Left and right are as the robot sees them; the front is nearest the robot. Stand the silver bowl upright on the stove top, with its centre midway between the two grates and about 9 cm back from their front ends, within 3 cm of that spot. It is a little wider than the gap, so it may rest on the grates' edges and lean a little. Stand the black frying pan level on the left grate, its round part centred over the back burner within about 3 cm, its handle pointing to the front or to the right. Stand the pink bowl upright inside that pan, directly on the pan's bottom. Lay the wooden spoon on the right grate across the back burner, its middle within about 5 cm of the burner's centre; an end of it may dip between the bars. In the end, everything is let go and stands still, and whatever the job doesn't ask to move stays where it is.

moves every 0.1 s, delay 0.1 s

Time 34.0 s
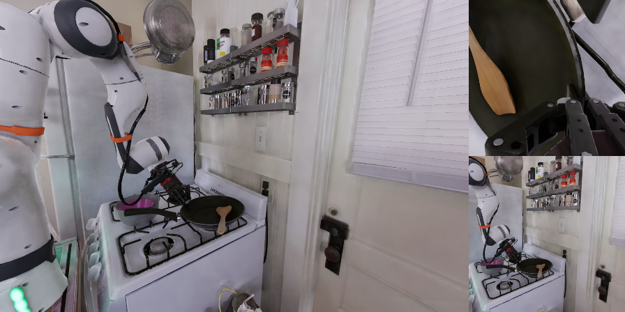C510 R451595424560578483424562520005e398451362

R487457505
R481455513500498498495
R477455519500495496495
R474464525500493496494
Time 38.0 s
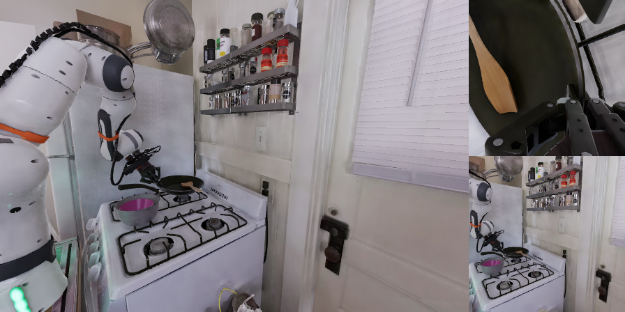C510 R396590484557581514421559484006e392464386

R502495504
R502498501
R502499499
R502500498
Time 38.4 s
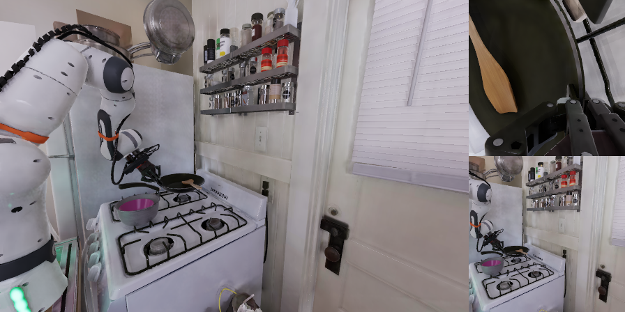C510 R397589485559579514422561485006e392464387

R501500498
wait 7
R500505498
R500508499499500499494
R500510499
R500510500499500498494
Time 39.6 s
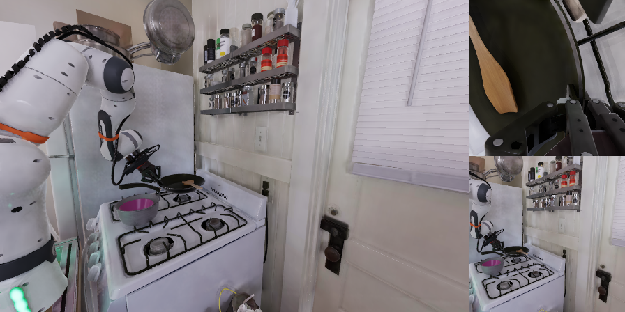C510 R397590484560579514423561484006e392465387

R500510501
R500510502500501498494
R500510503500501498494
R500509504
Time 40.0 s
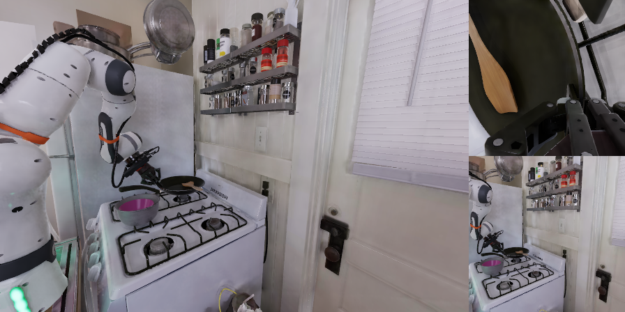C510 R397593483561578513424562482006e392466388

R500506504
R500504505
R500502505
R500502505
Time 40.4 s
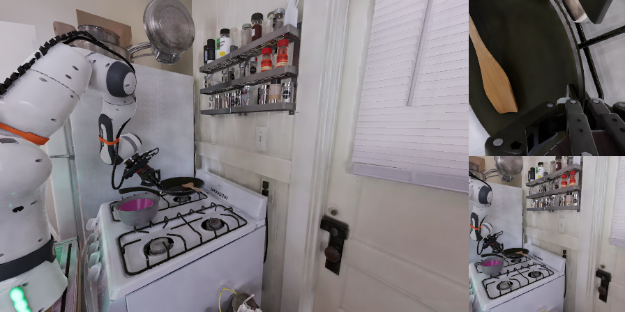C510 R397594483561578513424563482006e392467389

R500502505
R500502505
R500502505
R500501503
R500501502
hold
